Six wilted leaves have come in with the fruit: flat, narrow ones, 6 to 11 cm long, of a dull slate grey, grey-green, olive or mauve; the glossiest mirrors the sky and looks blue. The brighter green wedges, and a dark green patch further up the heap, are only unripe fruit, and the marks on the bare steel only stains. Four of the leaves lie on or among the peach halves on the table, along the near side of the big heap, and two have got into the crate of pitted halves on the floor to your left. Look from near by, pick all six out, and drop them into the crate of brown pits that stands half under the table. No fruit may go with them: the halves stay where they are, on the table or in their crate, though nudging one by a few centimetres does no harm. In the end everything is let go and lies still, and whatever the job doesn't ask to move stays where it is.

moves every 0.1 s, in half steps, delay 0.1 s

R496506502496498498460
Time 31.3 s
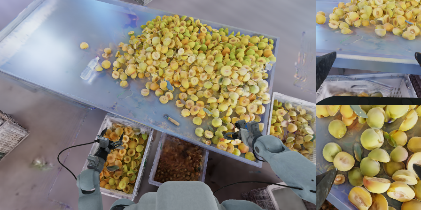C561 R595746342485583554596501527102e622628231 L432743344527525593596499472102e421758191

R493512507494496497460
R483524516488494495460
R476536520481492492465
R468544527475488490477
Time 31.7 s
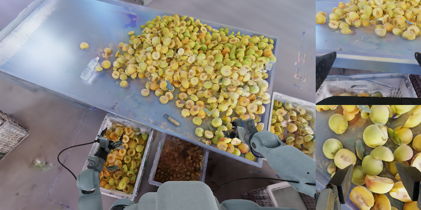C561 R592750343485587547596500530055e621628239 L432743344527525593596499472102e421758191

R467546529473488490488e439478626
R478530524483492493500e436474592
R484526520487492491500
R484526518485492493500
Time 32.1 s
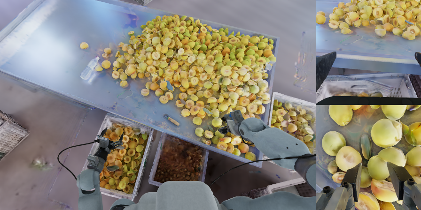C561 R586758347488594532593500536038e612624259 L432743344527525593596499472102e421758191

R482524518488492495500
R488520517489496495500e435490558
R491512509494498497500e432482542
R497510508496498496500
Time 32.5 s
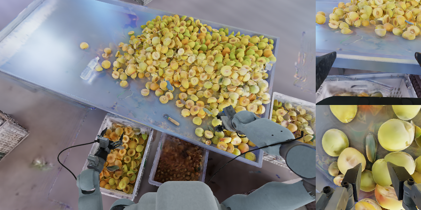C561 R583762350490597523592500540038e603624270 L432743344527525593596499472102e421758191

R499512506494498499500
R495510507494496499500e457496530
R493508509496496498500e450494529
R499508506496498496500
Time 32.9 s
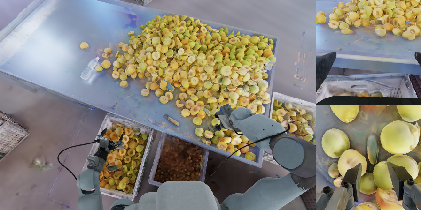C561 R581765351491598519591501542038e595623276 L432743344527525593596499472102e421758191

R498508504
R496504504498500498500
R494504505e479500512
R496504504498498498500e477500514
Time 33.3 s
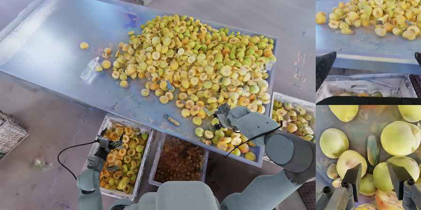C561 R581766351492598517591500542038e592623279 L432743344527525593596499472102e421758191

hold
hold
hold
hold
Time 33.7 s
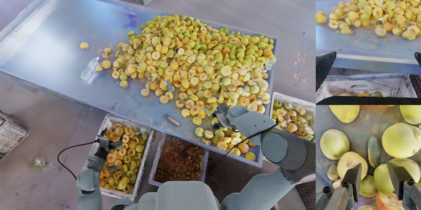C561 R581766352492598516590500543038e589623281 L432743344527525593596499472102e421758191

R500504502498502500500
R500508502498504500500
R498510502498506500500
R498510502
R498510504500504500500
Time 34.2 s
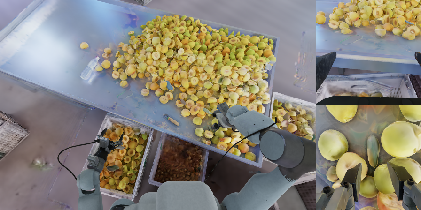C561 R581768352493599515592501540038e589624282 L432743344527525593596499472102e421758191

R496510504500506500500
R496510504500506500500
R496508502498504500500
R496508502498504500500
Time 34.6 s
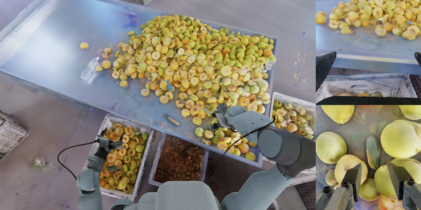C561 R581770352493599514593501536038e588625284 L432743344527525593596499472102e421758191

R496508504500506500500
R498510504500506500500
R496508502498504500500
R496508502498504500500
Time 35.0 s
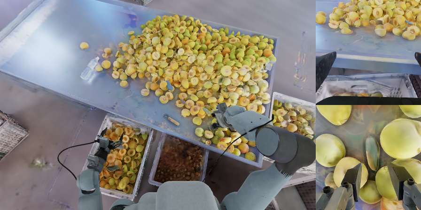C561 R581772352494599514595501532038e587626285 L432743344527525593596499472102e421758191

R496510504500506500500
R498512504500506500500
R496510502500504500500e512508505
R496508504498504500500e514508505
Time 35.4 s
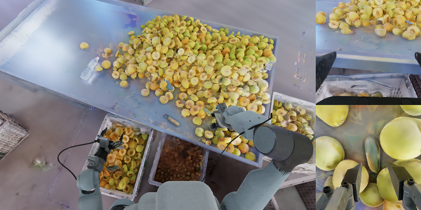C561 R581774353495599513596501529038e587627287 L432743344527525593596499472102e421758191

R494508503498506502500
R496510504500506500500
R498510502500506500500
R496510502498504500500
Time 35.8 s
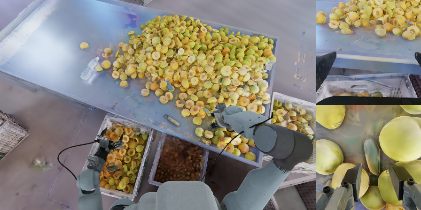C561 R580776353495599512597502525038e588629289 L432743344527525593596499472102e421758191

R496508504498506500500e515510507
R496510504500506500500e518510504
R496508504
R496510502500502502500
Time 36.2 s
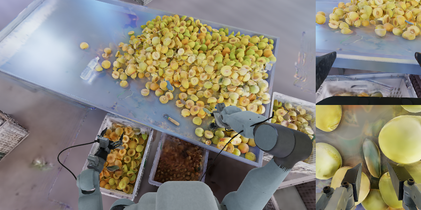C561 R580778354496599512598501521038e590630290 L432743344527525593596499472102e421758191

R496510502
R496510502500502500500
R498506502
R498508504e516510505
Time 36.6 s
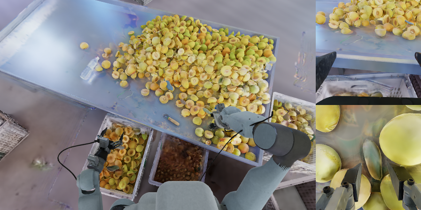C561 R580780354496599511598502520038e591632291 L432743344527525593596499472102e421758191

R496510504e518512504
R496510502
R496506502
R498506502
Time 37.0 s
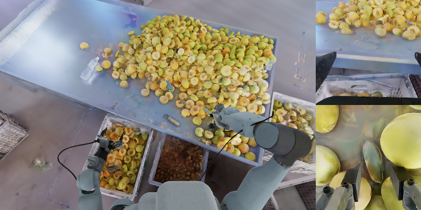C561 R580781354496599511598502520037e592633292 L432743344527525593596499472102e421758191

R498510504
R500512504
R500508504
R500500500
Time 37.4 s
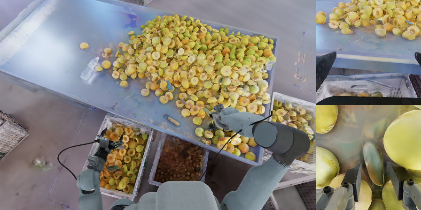C561 R580783354496599511598502520037e592634293 L432743344527525593596499472102e421758191

hold
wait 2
R500502500500500500462 L498506500498502502460
R500504500500500500462 L498512498497506506460
R498504500500500500475 L492528497491512513460e433444490
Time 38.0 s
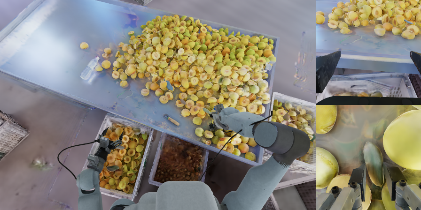C561 R580783354496599512598502520024e592634293 L432743344528526592596500471082e419757191

R498502500500500500478 L488542497488518517476e413424492
R498502500500500500479 L482558496484522522488
R498502500500500500479 L477562494482524524500
Re510506501 L478560496482524524500e420420523
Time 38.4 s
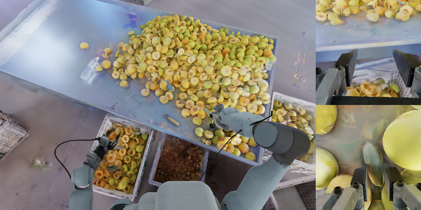C561 R580783354496599512598501520021e592634293 L431752343537538585590509456049e404744192

Re512506499 L478560496482524526500e422418529
L479564494482526526500
L477562494482526524500
R500484496 L478560496482524524500
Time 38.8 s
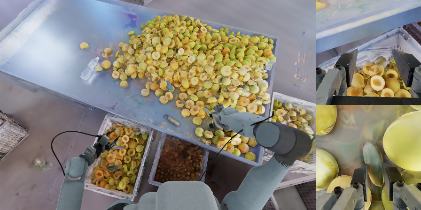C561 R580783355496599512598501520021e594634292 L427765342545556570575519436049e388728200

R501466494 L480562496482524526500
R497444494 L481562494482526524500
R497434492 L483562491482526524500
R491430489 L479562494482524526500
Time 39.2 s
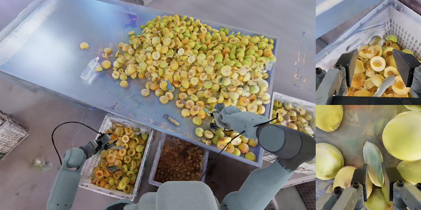C561 R580776353496599512598502520021e593630288 L425775342545570555559523423049e380718210

R489428487 L481560494482524524500
R491450491e473468468 L481560492482526524500
R494470497e472478482 L479562492482526526500
R502488496 L481562492482526526500
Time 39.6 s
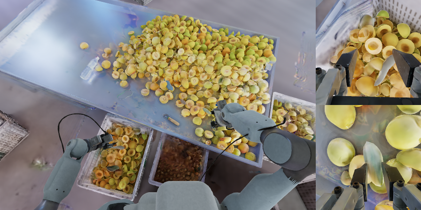C561 R577764351496599512598502520021e591624280 L421787341540583538539522411049e374705226

R502494500 L481562492482526524500
L479562490482524526500
L477562490482524526500
L481558490482524524500
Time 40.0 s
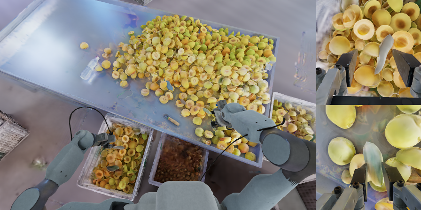C561 R577764351496599512598502520021e590623280 L418800339528594519515515402049e374689247

L481550492484520522500
L485540493487516515500
Re488498501 L488532495491512513500
Re488498501 L488528495493510511500
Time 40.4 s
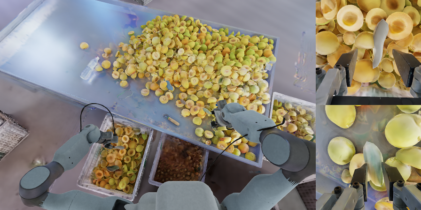C561 R577764351496599512598502520021e589623280 L416807338519598508503508400049e377682262

L492522497493510509500
L492520497495508509500
L494516497497506506500
L496512496496504504500
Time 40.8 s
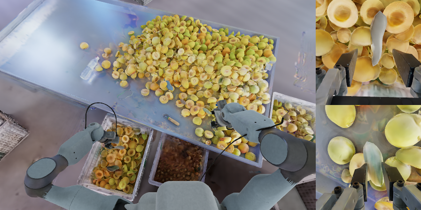C561 R577763351496599512598501520021e588622280 L415811338513599503496504400049e380680269

L494510499496504504500
L494510499496504504500
L494512497496504504500
L496512496496504504500
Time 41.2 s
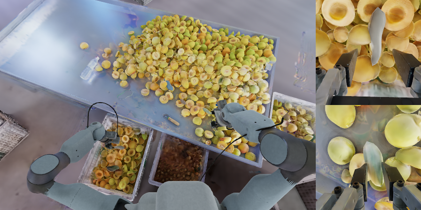C561 R577763351496599512598501520021e588622280 L414813338510599501492501400049e382680273

L498506496
L498502498
hold
hold
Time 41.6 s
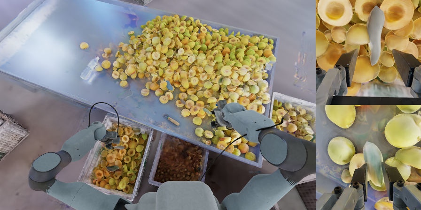C561 R577763351496599512598501520021e588622279 L413814338509600500491500400049e384680276

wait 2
R495500494 L496512498492500499490
R491498487500498500490 L492520501484498499490
R479498470500494500490 L485530507474494498493
R468496459500492500490 L481538512466494497500
R457496448500490498490 L473542514466494499500
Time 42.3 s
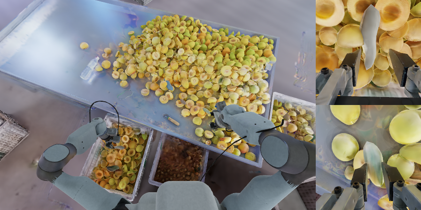C561 R575763347496599512598502522021e587621277 L413819336512598483493484402039e388683285

R455494442500490498490 L473542514470492501500
R452494436500490500490e501482464 L480540506484494501500
R452494438500490500490e507486465 L488536503
R450496438500488500490 L499528494
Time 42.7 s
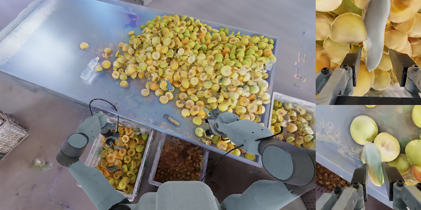C561 R566761337496599513596500528021e585617271 L409827337512594467496467406039e398692298

R452496438500488500490 L507526493
R454494436500490498490 L508516497
R454494438500490498490e507490469 L504508500
R454496440500488498490e518494472 L502502504500500500462
